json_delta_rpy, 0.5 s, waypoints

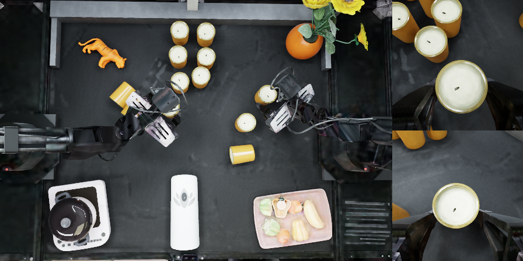R 147 -219 29, 46 47 -75, 71 -71 0, 54. L 105 56 87, 44 -48 -76, -74 -67 -1, 48. Camera -9 6 856, 7 -3 -100, 0 -100 3

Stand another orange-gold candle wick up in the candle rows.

{"right": {"position": {"x": 0.9, "y": 1.3, "z": -4.0}, "rotation": {"roll": -0.7, "pitch": 0.0, "yaw": -0.2}, "grip": 1.00}, "left": {"position": {"x": 10.5, "y": -21.1, "z": -26.7}, "rotation": {"roll": -0.5, "pitch": 0.4, "yaw": -0.6}, "grip": 0.07}}
